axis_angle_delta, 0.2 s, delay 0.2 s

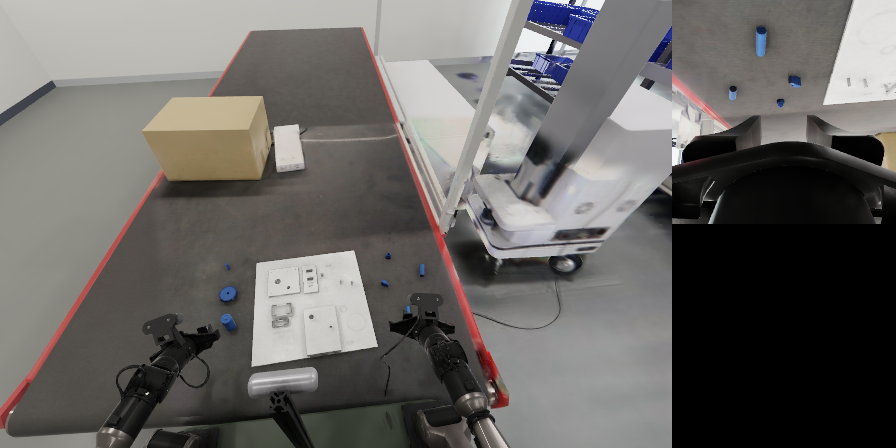R 244 -294 165, 72 1 -70, 3 100 5, 39. L 238 286 172, 74 3 -67, -21 96 -19, 58. Camera -122 -68 925, 69 -4 -72, -8 -100 -2

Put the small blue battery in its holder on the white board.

right position: 4.1 -1.0 -2.0; rotation: 0.03 0.96 -0.27 13.9; gripper: 3.8
left position: 4.3 -0.7 -0.4; rotation: 0.12 0.72 0.68 13.4; gripper: 5.7
